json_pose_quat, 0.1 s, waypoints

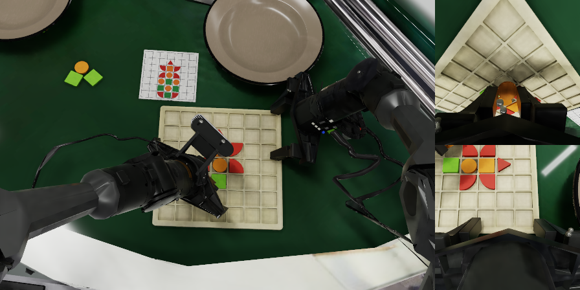R 368 -108 21, -5 51 -86, 100 10 0, 76. L 263 20 28, 36 -28 -89, 62 78 1, 23. Camera -7 -1 865, 37 0 -93, 12 -99 5
{"right": {"position": [0.368, -0.108, 0.021], "rotation": [0.198, -0.648, -0.714, -0.178], "gripper": 0.076}, "left": {"position": [0.263, 0.020, 0.028], "rotation": [0.220, 0.321, 0.918, -0.074], "gripper": 0.023}}

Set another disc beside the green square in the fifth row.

{"right": {"position": [0.360, -0.111, 0.005], "rotation": [0.204, -0.655, -0.711, -0.156]}, "left": {"position": [0.266, 0.014, 0.032], "rotation": [0.234, 0.323, 0.913, -0.084], "gripper": 0.011}}
